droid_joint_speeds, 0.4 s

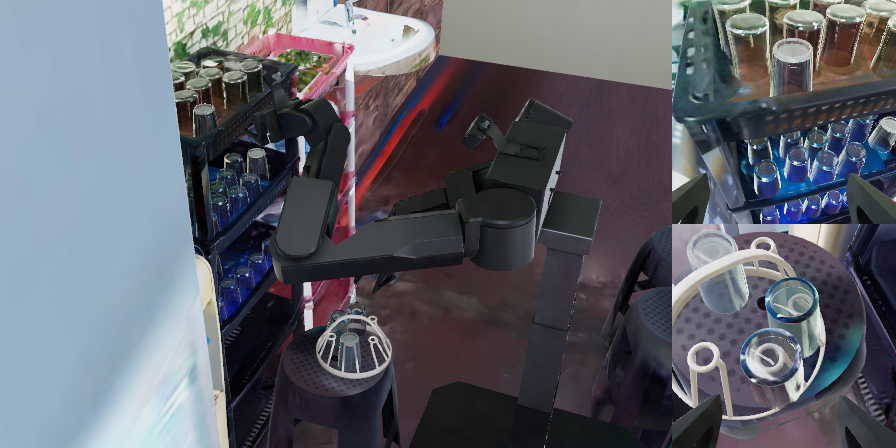R joints -21 35 40 -62 -7 51 -4, 392 -197 -221, 24 72 -65, 96 -29 3, 61. L joints 84 -26 -64 108 53 55 -68, 550 67 365, 89 -27 -38, -29 -96 1, 71. Camera -167 1402 1137, 31 -76 -56, -93 -38 0

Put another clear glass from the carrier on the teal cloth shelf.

[0.00, -0.04, 0.07, 0.07, 0.12, -0.05, -0.11, 0.38, 0.00, 0.00, 0.00, 0.00, 0.00, 0.00, 0.00, 0.28]
